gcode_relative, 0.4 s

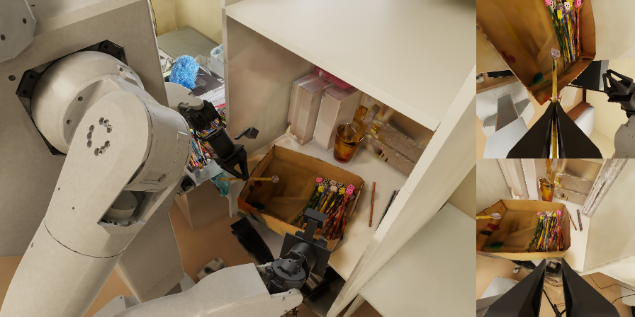R 287 -379 342, 85 18 -50, 25 -96 9, 26. L 308 -122 339, 11 -65 -75, -18 -76 63, 6. Camera -124 -527 1053, 48 48 -73, 70 -71 0

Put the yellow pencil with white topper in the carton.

T1 G91 G1 X0.0 Y0.0 Z0.0 A0.0 B0.0 C0.0 S27.4
T2 G91 G1 X38.5 Y-26.5 Z-7.8 A-2.4 B-4.5 C10.5 S0.0
